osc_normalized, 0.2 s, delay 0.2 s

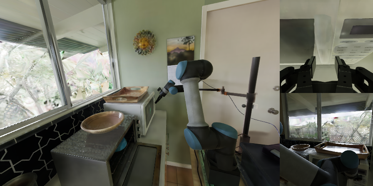R 505 -503 203, 61 3 -79, 5 -100 0, 34. Camera 228 660 597, 37 -90 -22, -93 -37 -7

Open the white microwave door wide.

[0.018, 0.000, 0.005, 0.000, 0.000, 0.000, 0.20]
